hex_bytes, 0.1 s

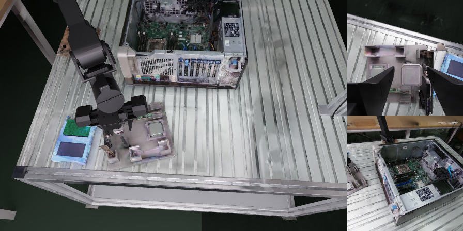R -160 619 274, 8 93 -35, -98 1 -21, 57. Camera 749, 0 89 46, 100 0 0

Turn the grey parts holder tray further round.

7FC80080B7F67EF7E7D5E
